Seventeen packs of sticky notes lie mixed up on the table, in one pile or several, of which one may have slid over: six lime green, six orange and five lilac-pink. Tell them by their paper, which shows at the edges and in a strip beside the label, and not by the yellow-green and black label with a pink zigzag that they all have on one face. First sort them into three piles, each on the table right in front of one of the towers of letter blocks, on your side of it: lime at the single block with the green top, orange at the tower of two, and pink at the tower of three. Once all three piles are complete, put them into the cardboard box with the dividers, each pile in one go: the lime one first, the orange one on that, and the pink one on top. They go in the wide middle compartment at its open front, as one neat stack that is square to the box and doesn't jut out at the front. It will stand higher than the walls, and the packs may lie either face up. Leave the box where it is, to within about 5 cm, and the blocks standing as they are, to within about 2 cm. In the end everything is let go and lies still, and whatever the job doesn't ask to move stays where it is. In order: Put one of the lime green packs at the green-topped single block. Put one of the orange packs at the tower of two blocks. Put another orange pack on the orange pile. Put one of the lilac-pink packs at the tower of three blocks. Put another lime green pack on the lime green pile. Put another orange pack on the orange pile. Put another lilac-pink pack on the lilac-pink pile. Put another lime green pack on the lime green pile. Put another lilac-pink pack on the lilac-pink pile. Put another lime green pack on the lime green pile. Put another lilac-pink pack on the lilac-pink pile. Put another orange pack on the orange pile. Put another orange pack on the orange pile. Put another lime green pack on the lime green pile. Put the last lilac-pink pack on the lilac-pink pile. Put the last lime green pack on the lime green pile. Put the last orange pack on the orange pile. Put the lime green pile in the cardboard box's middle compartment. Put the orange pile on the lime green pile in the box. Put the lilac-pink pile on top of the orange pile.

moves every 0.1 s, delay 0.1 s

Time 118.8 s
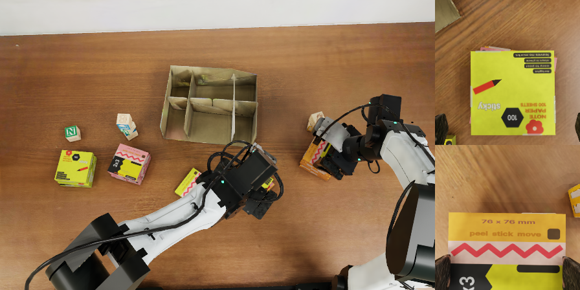C567 R567710334461589523556503583077 L520708312525590535579502438099

hold
hold
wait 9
R501499500500500500514 L502508504
R501500500500500500510 L504516507498500501500
R501485505503500499519 L506520510
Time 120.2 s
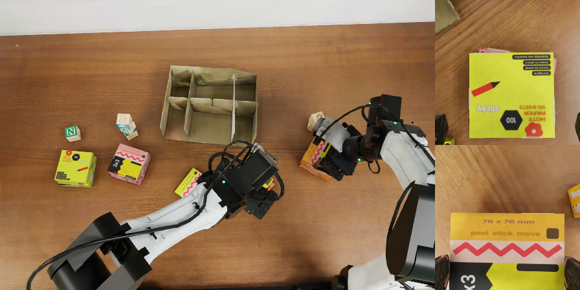C567 R567710333461589523556503583088 L521710313525590535579503438099

R502470510506500499512 L507519511
R509455507505505499507 L507510509501500498500
R516445504505511499500 L504504507
R521456499502511499500 L500501504
R521470496500509499500 L498502502
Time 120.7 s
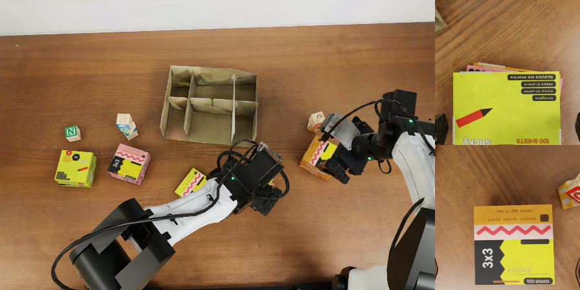C567 R569697330462589526560503580100 L524714316525590536579502438099

R515486500499505499500 L498502502
R509493505 L498502502
R505493509 L497502502
R505494509 L498501501
R505494508 L498501500
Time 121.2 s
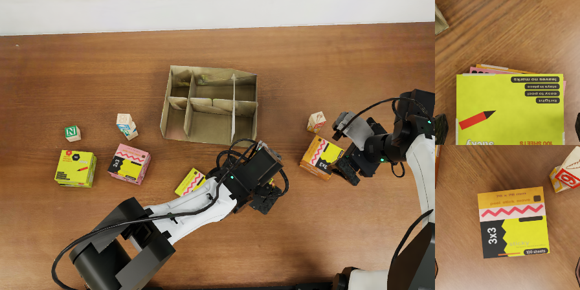C567 R573693328463589526565505576100 L524715317525590536579503439099

R505495508
R504497506
R502500503
R502502502
R501502501
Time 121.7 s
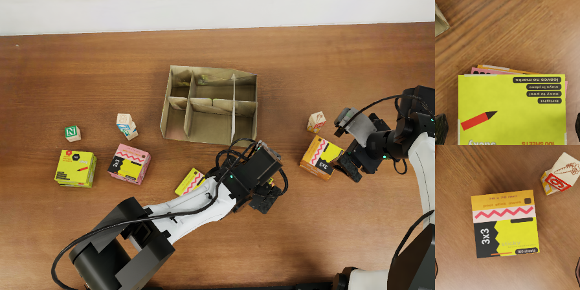C567 R574691330464589528565502576100 L524715317525590536579502438099

R500502501
R500503500
R500503500
R500502500
hold
